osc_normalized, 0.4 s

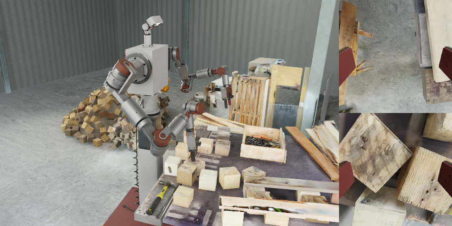R 341 -195 130, 13 2 -99, 26 -97 1, 84. L 428 662 171, 16 -3 -99, -17 -99 0, 84. Base. Head 0 57. Camera 680 -1698 950, -29 89 -34, 95 31 0

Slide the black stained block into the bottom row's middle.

[-0.314, 0.225, -0.050, 0.001, 0.062, -0.394, -1.00, 0.000, 0.000, 0.000, 0.000, 0.000, 0.000, -1.00, 0.000, 0.000, 0.000, 0.000, 0.000]
